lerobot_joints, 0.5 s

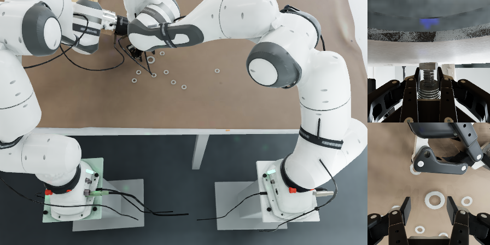R joints 35 36 18 -87 -11 121 20, 451 135 30, -2 2 -100, 58 -81 -2, 57. L joints -7 27 -7 -118 -83 117 -37, 560 106 21, 2 -92 -39, 100 1 3, 31. Camera -219 6 985, 37 -2 -93, 0 -100 2
{"right_j1.pos": 35.0, "right_j2.pos": 36.0, "right_j3.pos": 17.5, "right_j4.pos": -87.0, "right_j5.pos": -11.2, "right_j6.pos": 121.2, "right_j7.pos": 20.1, "right_grip.pos": 66, "left_j1.pos": -6.8, "left_j2.pos": 27.0, "left_j3.pos": -6.7, "left_j4.pos": -117.6, "left_j5.pos": -82.5, "left_j6.pos": 117.4, "left_j7.pos": -36.8, "left_grip.pos": 35}

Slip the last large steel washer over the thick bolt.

{"right_j1.pos": 35.2, "right_j2.pos": 35.5, "right_j3.pos": 16.4, "right_j4.pos": -90.4, "right_j5.pos": -12.6, "right_j6.pos": 123.9, "right_j7.pos": 22.5, "right_grip.pos": 66, "left_j1.pos": -7.3, "left_j2.pos": 27.6, "left_j3.pos": -6.0, "left_j4.pos": -116.6, "left_j5.pos": -79.2, "left_j6.pos": 117.3, "left_j7.pos": -39.3, "left_grip.pos": 0}
